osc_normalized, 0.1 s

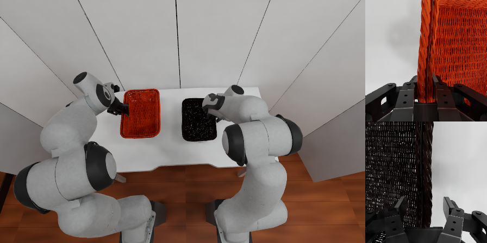R 535 -194 63, -2 24 -97, 6 -97 -24, 52. L 506 322 223, 0 -28 -96, 5 -96 28, 11. Camera 8 -12 1117, 44 1 -90, -1 -100 -2

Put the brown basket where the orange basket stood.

[0.000, 0.000, 0.000, 0.000, 0.000, 0.000, -0.21, 0.000, 0.000, 0.000, 0.000, 0.000, 0.000, 1.00]
